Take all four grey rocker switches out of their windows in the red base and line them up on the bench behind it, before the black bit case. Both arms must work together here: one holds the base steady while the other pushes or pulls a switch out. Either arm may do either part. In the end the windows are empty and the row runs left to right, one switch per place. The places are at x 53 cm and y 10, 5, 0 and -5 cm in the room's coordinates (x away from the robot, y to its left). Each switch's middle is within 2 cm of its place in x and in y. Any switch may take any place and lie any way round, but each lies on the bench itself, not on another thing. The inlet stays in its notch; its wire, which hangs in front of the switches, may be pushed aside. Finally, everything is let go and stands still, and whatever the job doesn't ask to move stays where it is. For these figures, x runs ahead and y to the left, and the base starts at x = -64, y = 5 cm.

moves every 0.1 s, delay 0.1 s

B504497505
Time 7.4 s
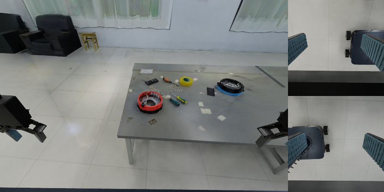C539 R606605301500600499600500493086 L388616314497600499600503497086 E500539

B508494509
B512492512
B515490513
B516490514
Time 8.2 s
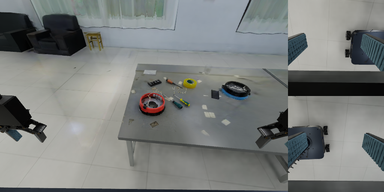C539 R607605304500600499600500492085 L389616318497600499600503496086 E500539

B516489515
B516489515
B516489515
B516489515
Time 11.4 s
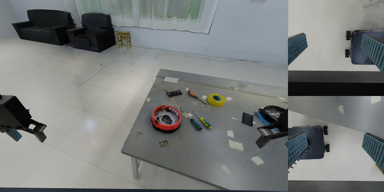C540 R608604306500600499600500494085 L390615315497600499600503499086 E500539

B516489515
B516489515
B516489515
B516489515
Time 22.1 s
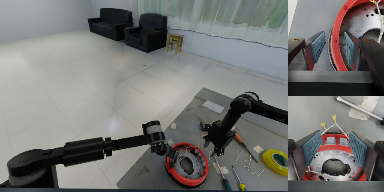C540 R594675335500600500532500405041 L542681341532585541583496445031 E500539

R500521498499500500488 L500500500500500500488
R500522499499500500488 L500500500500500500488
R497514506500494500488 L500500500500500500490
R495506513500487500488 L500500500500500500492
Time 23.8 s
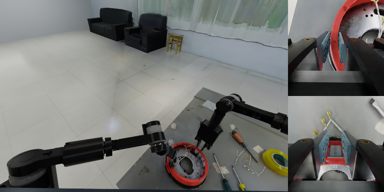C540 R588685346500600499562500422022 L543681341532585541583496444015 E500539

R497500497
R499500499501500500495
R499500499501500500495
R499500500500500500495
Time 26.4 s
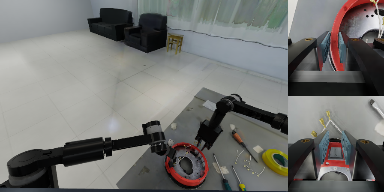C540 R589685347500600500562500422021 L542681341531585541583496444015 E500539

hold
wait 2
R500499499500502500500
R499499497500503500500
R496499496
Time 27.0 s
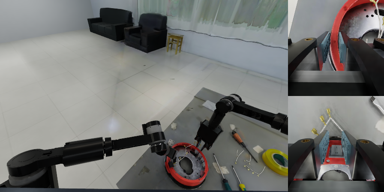C540 R588685346500600500561500421021 L542681341531585541583496444015 E500539

R494499494
R495500496
R498500498
R499500499500501500495
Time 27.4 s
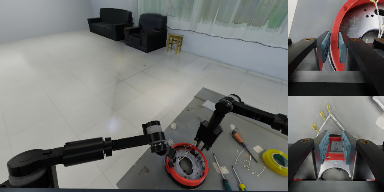C540 R587685345500600500561500420021 L542681341531585541583497444015 E500539

R499500499500501500495
R499500499500500500495
R500500500500500500493
R500500500500501500495
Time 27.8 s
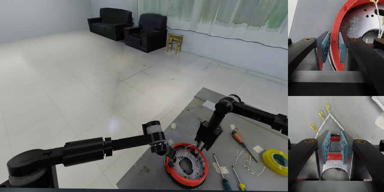C540 R587685345501600500560500420015 L542681341531585541583497444015 E500539

R499500499500501500494
hold
hold
hold
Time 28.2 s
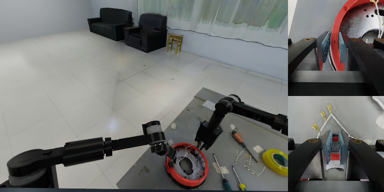C540 R587685345500600500560500420010 L542681341532585541583497444015 E500539

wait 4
R500500500500500500514
R501500500500500500514
R500500500500500500512
hold
hold
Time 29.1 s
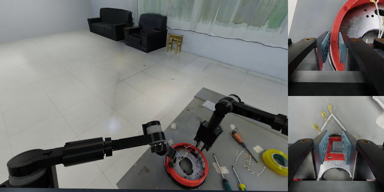C540 R587685345500600500560500420022 L543681341532585541583497444015 E500539

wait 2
R506500504
R511500509
R506500505
R500500500
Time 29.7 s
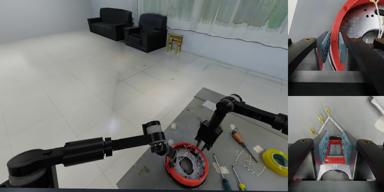C540 R589685346500600500560500420022 L542681341532585541583496445015 E500539

hold
hold
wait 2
R499499499
R498498498
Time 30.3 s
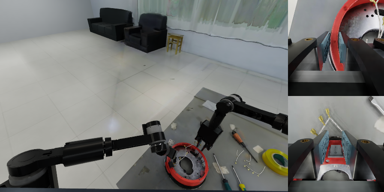C540 R588685346500600500560500420022 L542681341532585541583496444015 E500539

R496499497
R495500496
R496500496
R498500498
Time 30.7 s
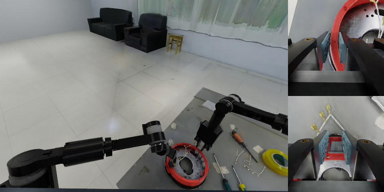C540 R587684345500600500560500420022 L542681341532585541583497444015 E500539

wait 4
R500500499
R501500499
R501500499500500500495
R500500499500500500495
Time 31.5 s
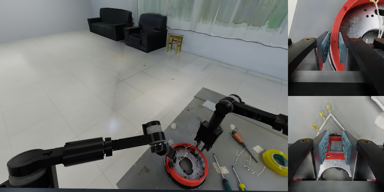C540 R587684344500600501560500420022 L542681341532585541583497444015 E500539

R500500499500500500495
R500500500500500500493
R500500500500500500495
R500500500500500500493
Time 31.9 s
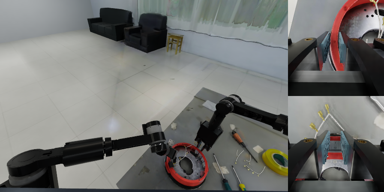C540 R587684344500600500560500420018 L542681341532585541583497444015 E500539

R500500500500500500507
hold
hold
hold
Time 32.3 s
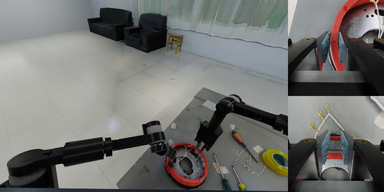C540 R587684344500600500560500420018 L542681341532585541583497444015 E500539

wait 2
R504500503
R508500506
R514500511
R519500514
R517500524501502499500
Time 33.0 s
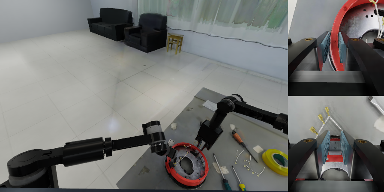C540 R590685346500600500560500420018 L543681341532585541583496445015 E500539

R511500531501504499500
R500501541502507500500
R493502548503509500500
R489501551504509499500
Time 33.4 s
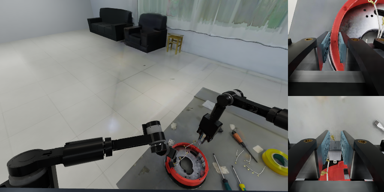C540 R594685364501600502552501415018 L543681341532585541583496445015 E500539

R489501550504509499500
R490507543503508499500
R491513536502507499500
R493517520501503500500
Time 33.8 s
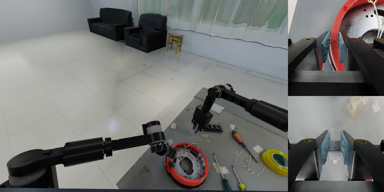C540 R592687381503600507542505409018 L543681341532585541583496445015 E500539

R495520507
R499515501
R498508499
R499503500
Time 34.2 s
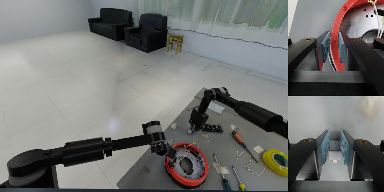C540 R590694384503600507541505409018 L543681341532585541583496444015 E500539

hold
hold
hold
hold
R501500500500500500514
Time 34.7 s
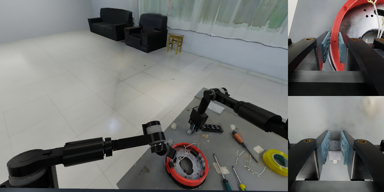C540 R590694384503600507541505409018 L543681341532585541583496444015 E500539

R501500500500500500505
hold
hold
hold
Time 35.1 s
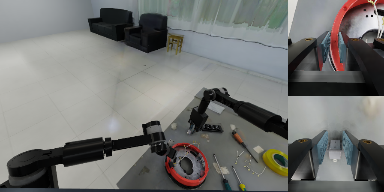C540 R590694384503600507541505409024 L543681341532585541583496444015 E500539

hold
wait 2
R502489500
R504478501
R507474485
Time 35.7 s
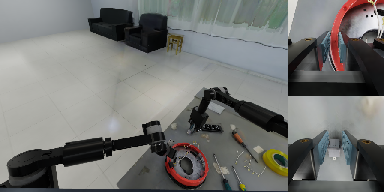C540 R590691384503600507541505409023 L543681341532585541583496444015 E500539

R508475469499501501500
R510481455498502501500
R509486448498502501500
R507488444497501501500
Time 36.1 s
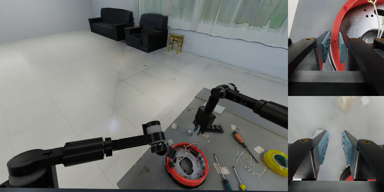C540 R592681367501600505539504408023 L543681341532585541583496444015 E500539

R508488444497502501500
R507489445498502501500
R508490446498502501500
R505503461
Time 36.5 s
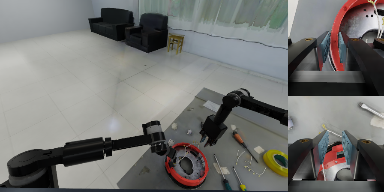C540 R594677346500600502537502407023 L543681341532585541583496444015 E500539

R502515476
R497519487
R494519494
R496512498
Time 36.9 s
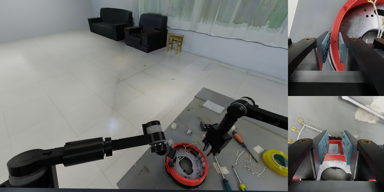C540 R594683337500600501536501407023 L542681341531585541583496444015 E500539

R498504499
hold
hold
R499500502499500500500
R497500503498499500500
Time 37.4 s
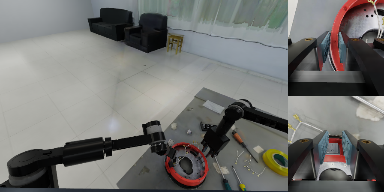C540 R593685337500600500536500407023 L542681341531585541583496444015 E500539

R495500501
R494500499
R496500499
R498500499
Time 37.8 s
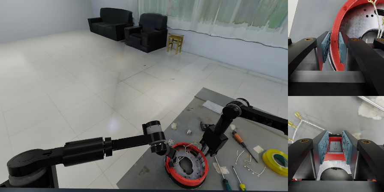C540 R591685337500600499537499407023 L542681341531585541583496444015 E500539

hold
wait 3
R500500500500500500495
R500500500500500500495
R499500500500500500493
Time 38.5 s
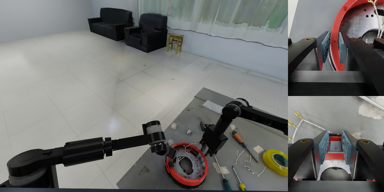C540 R592685337500600499537499407018 L542681341531585541583496444015 E500539

R500500500500500500493
R500500500500500500495
R500500500500500500495
R500500500500500500507
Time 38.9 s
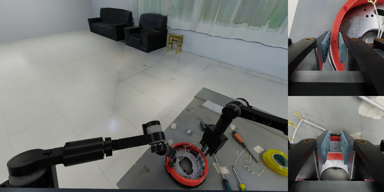C540 R592685337500600499537499407018 L542681341531585541583496444015 E500539

hold
hold
hold
R505500502
R510500504
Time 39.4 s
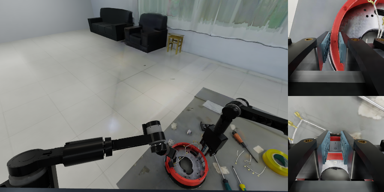C540 R592685337500600499537499407018 L542681341531585541583496444015 E500539

R515500506
R521500508
R521500519
R516500529501500499500
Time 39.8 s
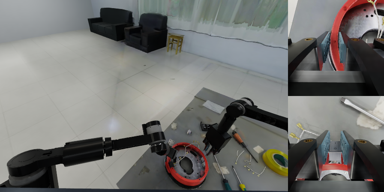C540 R598685340500600499537499407018 L543681341532585541583496444015 E500539

R505501541501499498500
R498502548
R494501551501498499500
R495501551501498499500
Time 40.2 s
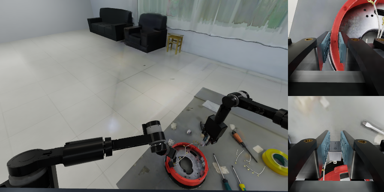C540 R601686361502600500539499408018 L542681341531585541583496444015 E500539

R495507544501499499500
R494513536501499499500
R495518520
R496520507
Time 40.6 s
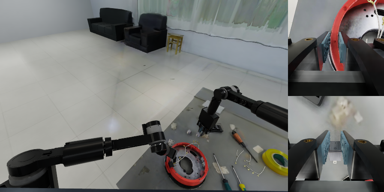C540 R601689375504600502540500408018 L542681341531585541583496444015 E500539

R498515501
R499508500
R499503500
hold
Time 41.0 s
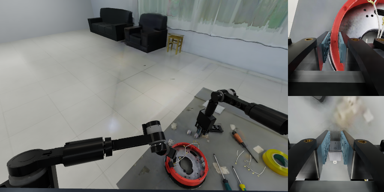C540 R600694376504600501540500408018 L542681341531585541583496444015 E500539

hold
hold
R500500500500500500514
R500500500500500500506
